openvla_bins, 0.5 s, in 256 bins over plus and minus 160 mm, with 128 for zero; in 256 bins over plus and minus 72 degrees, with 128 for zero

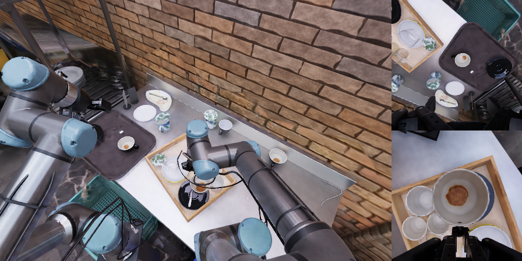R 3 185 897, -1 62 79, -96 22 -18, 13. L -367 -75 725, 2 16 99, -100 -1 3, 88. Camera 958, 1 -62 -79

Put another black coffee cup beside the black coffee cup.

163 111 128 128 110 105 0 128 128 128 128 128 128 255
